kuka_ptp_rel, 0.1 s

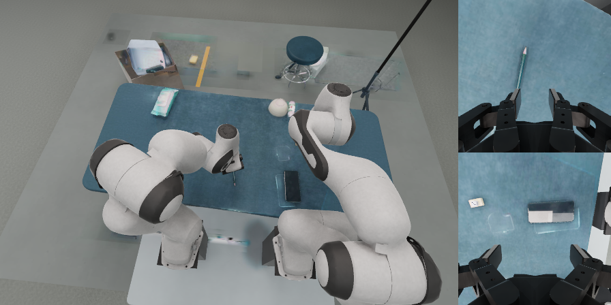R joints 1 -40 0 -154 1 113 46, 325 -240 297, -2 2 -100, -100 0 2, 85. L joints -28 -15 -5 -168 -2 154 82, 290 71 109, 2 0 -100, -38 93 -1, 36. Camera -185 33 1168, 46 3 -89, 8 -100 1

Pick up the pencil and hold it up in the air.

L: PTP_REL {A1 -0.17, A2 1.47, A3 -0.44, A4 0.46, A5 0.17, A6 0.91, A7 0.88}
L: GRIP(36.4)
